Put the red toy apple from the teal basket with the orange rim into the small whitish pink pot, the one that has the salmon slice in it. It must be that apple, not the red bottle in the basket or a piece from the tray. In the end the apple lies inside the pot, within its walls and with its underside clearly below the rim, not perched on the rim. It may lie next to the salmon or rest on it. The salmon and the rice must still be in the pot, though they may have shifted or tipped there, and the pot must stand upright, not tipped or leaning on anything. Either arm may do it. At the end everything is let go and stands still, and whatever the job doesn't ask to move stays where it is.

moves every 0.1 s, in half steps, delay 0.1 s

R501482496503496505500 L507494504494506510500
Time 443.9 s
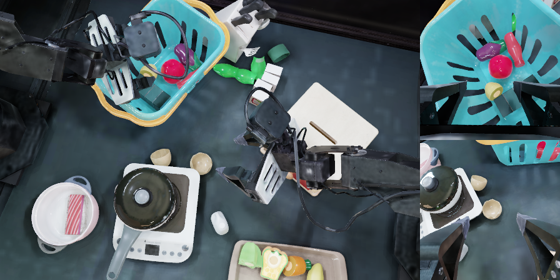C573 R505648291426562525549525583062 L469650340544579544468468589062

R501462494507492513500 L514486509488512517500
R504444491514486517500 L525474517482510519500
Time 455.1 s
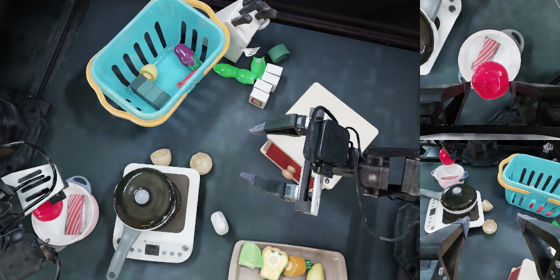C573 R511625286410539522522495597062 L429647269499600499589501546051

L496506493
L497504495
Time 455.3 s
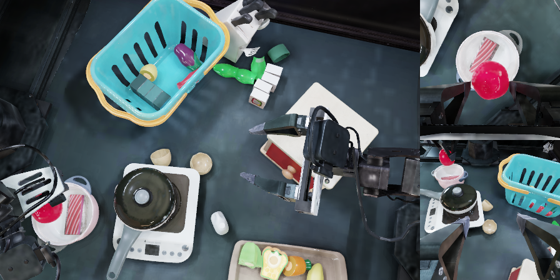C573 R511625286410539522522495597062 L428647268498600499589502546051

L497504495
L497504495
L497504495
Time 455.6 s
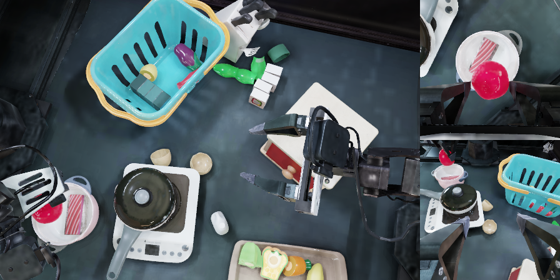C573 R511625286410539522522495597062 L428648268498600499589502546051

hold
hold
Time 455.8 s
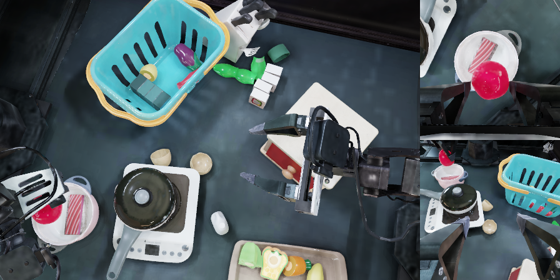C573 R511625286410539522522495597062 L428648268497600500589502546051

hold
hold
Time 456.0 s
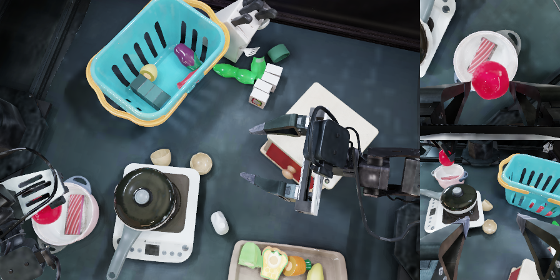C573 R511625286410539522522495597062 L428648268497600500589503545051

hold
L502504500
L504510499
L503514497
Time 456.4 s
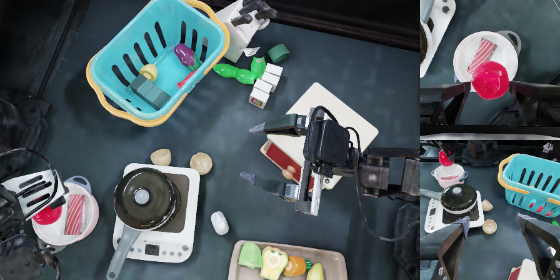C573 R511625286410539522522495597062 L428648268497600500589503545051

L502518501
L500516502
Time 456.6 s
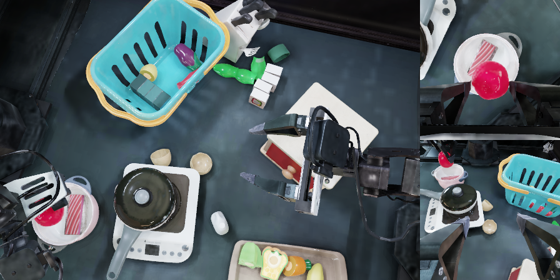C573 R511625286410539522522495597062 L429650267498600499589502546051

L500516502
L501516504
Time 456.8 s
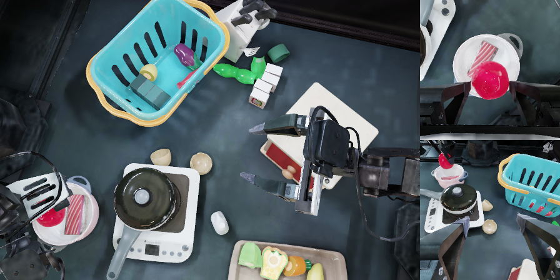C573 R511625286410539522522495597062 L429650267498600499589502546051

L499520504
L499520504
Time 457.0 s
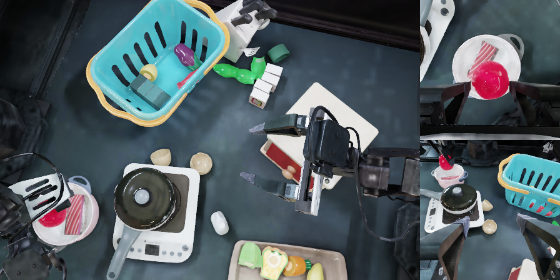C573 R511625286410539522522495597062 L429652267498600499589502546051

L499516504
L499516504
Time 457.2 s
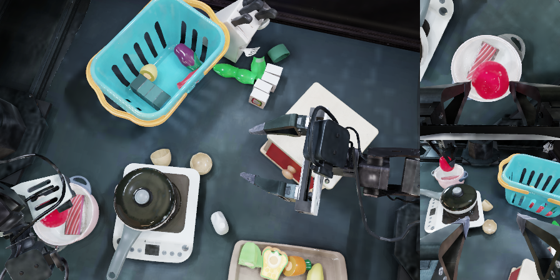C573 R511625286410539522522495597062 L429653267498600499589502546051

L499518504
L499520504
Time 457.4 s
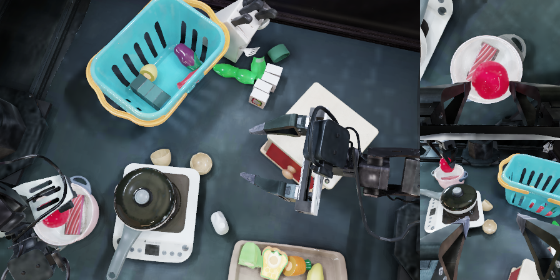C573 R511625286410539522522495597062 L429655267498600499589502546051

L499520504
L497516505
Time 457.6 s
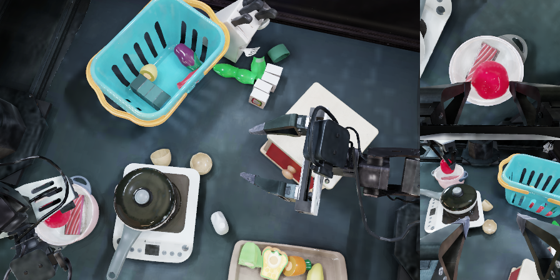C573 R511625286410539522522495597062 L429656267498600499589502546051

L497514505
L497514505
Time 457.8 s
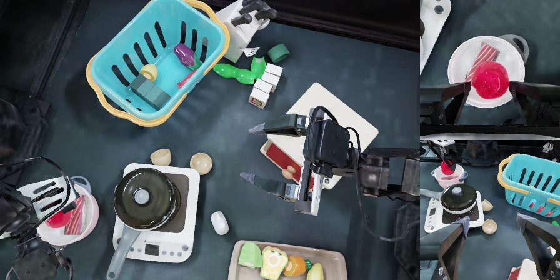C573 R511625286410539522522495597062 L429657267498600499589502546051

L499516504
L499516504
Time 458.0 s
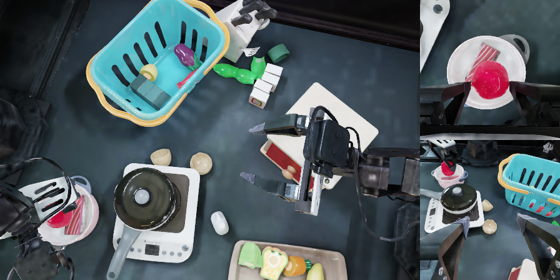C573 R511625286410539522522495597062 L429658267498600499589502546051

L498516507
L497514505
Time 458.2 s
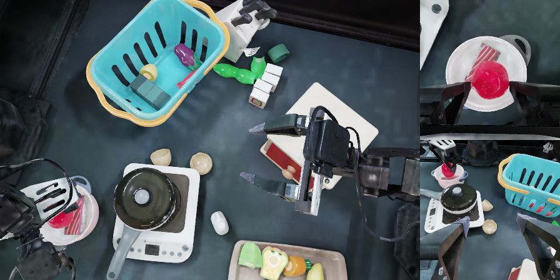C573 R511625286410539522522495597062 L429659267498600499589502546051

L499512504
L500500500
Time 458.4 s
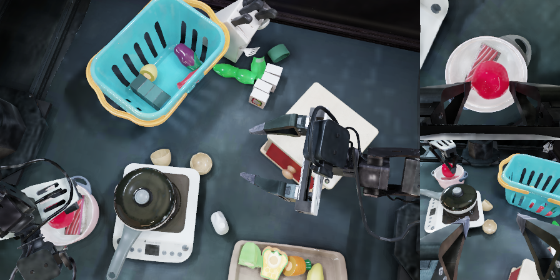C573 R511625286410539522522495597062 L429660267498600499589502546051

L500500500500500500490
L500500502
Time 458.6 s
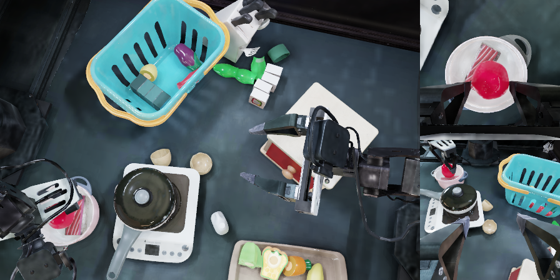C573 R511625286410539522522495597062 L429660267498600499589502546051

L500498502
L499496502
L499494502
L500494502
L500494502500500500514
L500496500500500500512
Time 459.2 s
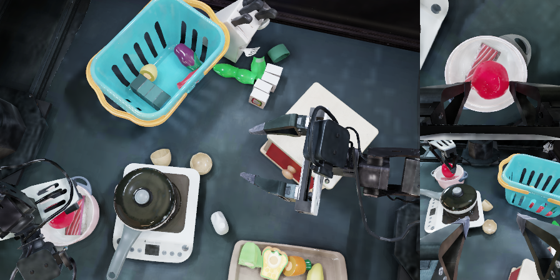C573 R511625286410539522522495597062 L429660267498600499589502546051

L502496500500500498511
L502496500
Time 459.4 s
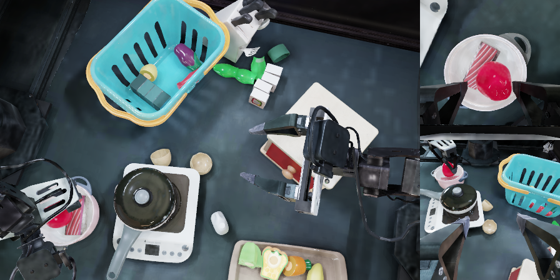C573 R511625286410539522522495597062 L429660267497600500589503546060

L502496500
L502496500
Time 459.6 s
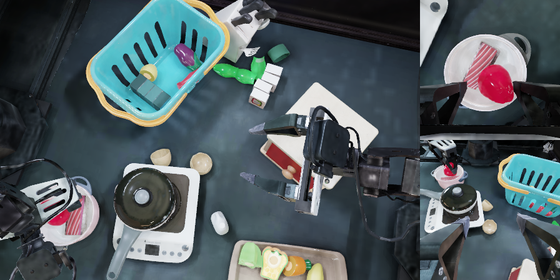C573 R511625286410539522522495597062 L429660267497600500589503546061

hold
L502472500
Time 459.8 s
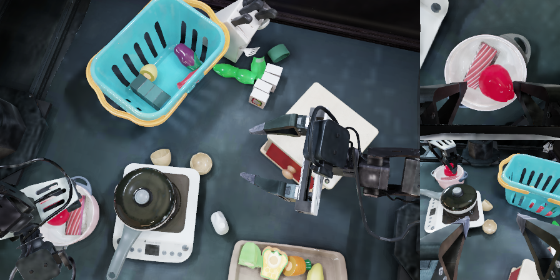C573 R511625286410539522522495597062 L429659267498600499589502546061

L502446500
L502418500500498500500
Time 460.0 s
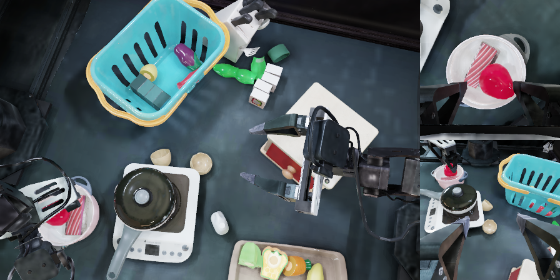C573 R511625286410539522522495597062 L429657267498600499589502546061

L502404500500494500500
L512402518500482500500
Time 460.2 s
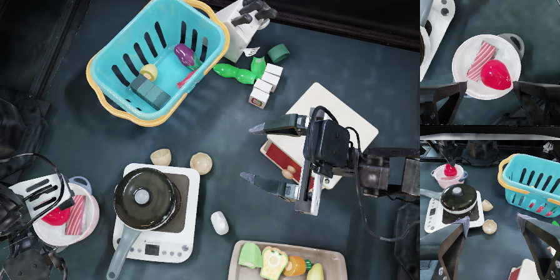C573 R511625286410539522522495597062 L429650267498600499589502546061

L521404534500470500500
L534428556500464500500
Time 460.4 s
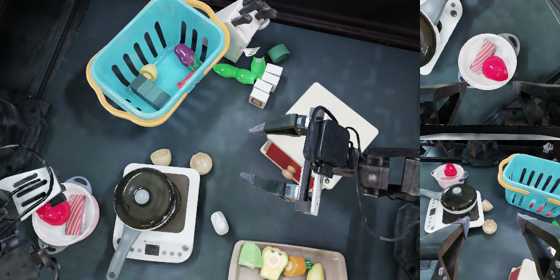C573 R511625286410539522522495597062 L430641268498600499586502551061

L537450561500468500500
L536468557500472500500
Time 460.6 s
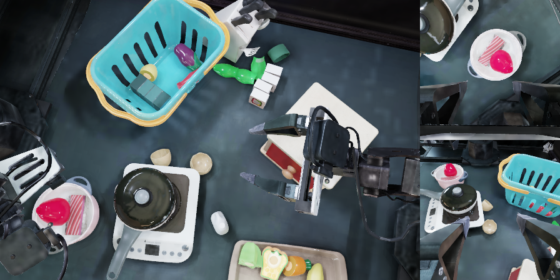C573 R511625286410539522522495597062 L432635273498600499580502560061

L523480536500484500500
L520486530500488500500
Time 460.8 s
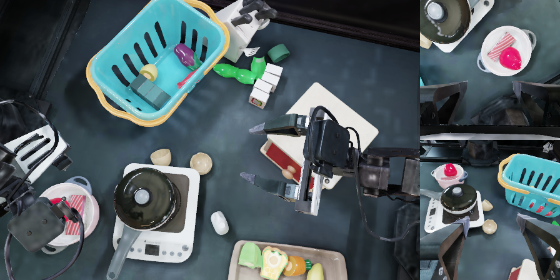C573 R511625286410539522522495597062 L435633277498600499575502566061

L519486526500490500500
L519486528500488500500
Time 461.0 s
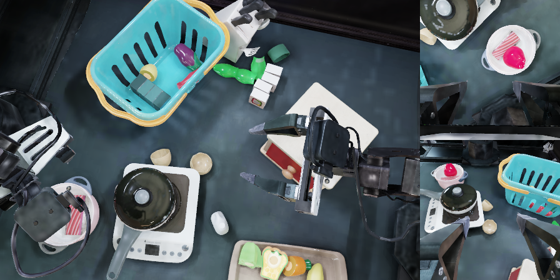C573 R511625286410539522522495597062 L436632279498600499574502568061

L517488527500490500500
L515490521498492500500
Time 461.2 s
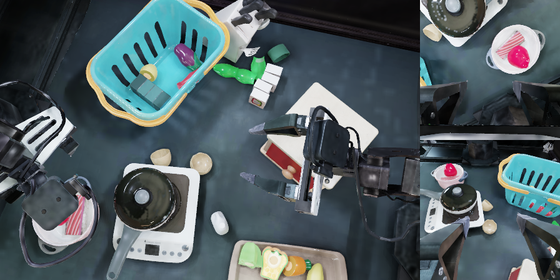C573 R511625286410539522522495597062 L438631282498600499571502571061

L514490517498494499500
L512492516500492500500
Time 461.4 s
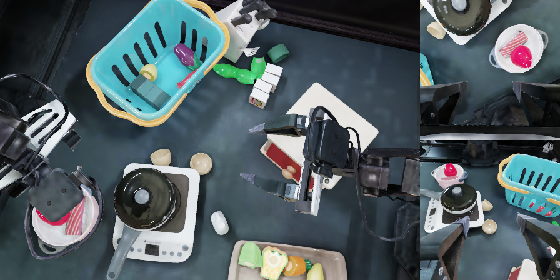C573 R511625286410539522522495597062 L439631284498600499569502572061

L512492514500494500500
L512494516500494500500
